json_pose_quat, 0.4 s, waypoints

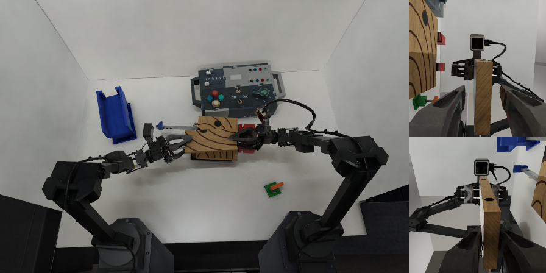R 305 -68 220, -1 100 0, 1 0 -100, 16. L 302 77 221, 34 -94 0, 0 0 100, 39. Camera -20 32 1017, 39 -1 -92, -4 -100 -1
{"right": {"position": [0.305, -0.068, 0.220], "rotation": [0.706, -0.708, -0.005, 0.000], "gripper": 0.016}, "left": {"position": [0.302, 0.077, 0.221], "rotation": [0.697, 0.695, 0.124, 0.122], "gripper": 0.039}}

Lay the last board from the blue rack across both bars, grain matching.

{"right": {"position": [0.305, -0.069, 0.221], "rotation": [0.708, -0.706, -0.010, -0.002], "gripper": 0.000}, "left": {"position": [0.292, 0.098, 0.221], "rotation": [0.696, 0.696, 0.126, 0.123], "gripper": 0.040}}
